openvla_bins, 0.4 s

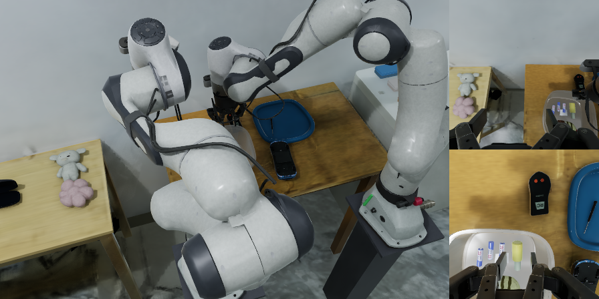R 15 -93 1430, 10 62 78, 96 -26 9, 39. L -208 -164 1118, -15 19 97, 95 -25 19, 87. Camera 1164, 0 -64 -77

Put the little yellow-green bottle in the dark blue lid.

126 140 123 129 133 126 115 128 128 128 128 128 128 255
